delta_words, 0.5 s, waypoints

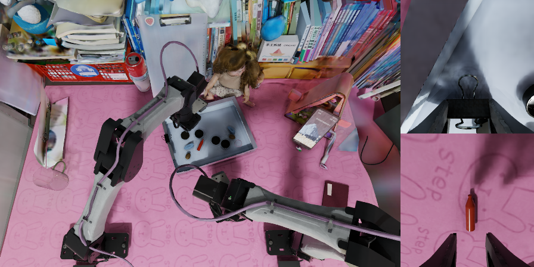R 81 766 57, -1 100 0, 92 1 39, 25. L -53 805 354, -1 100 0, 77 0 -64, 31. Camera 822, 0 93 37, 100 0 0

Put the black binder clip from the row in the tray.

R down 20 near 1 cw 1 close 1 L right 1 up 3 open 15
